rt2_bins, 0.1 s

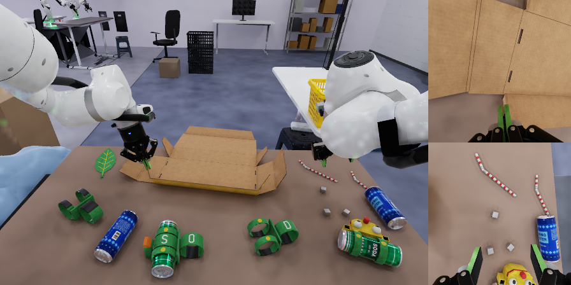R 464 -353 173, 30 -29 -91, -4 -96 29, 72. L 543 243 75, -4 -25 -97, 24 -94 23, 4. Camera -113 2 595, 84 1 -54, 2 -100 1

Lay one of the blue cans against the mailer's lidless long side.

0 120 108 125 136 132 130 46 131 128 127 130 141 127 255
